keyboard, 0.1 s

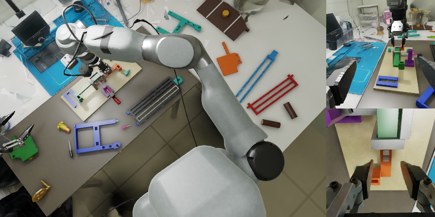R -235 1001 448, 15 98 15, -70 0 71, 40. L -480 860 198, 53 17 83, 85 0 -53, 79. Camera 1074, 0 96 26, 100 0 0

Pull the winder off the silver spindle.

R> a1 r2
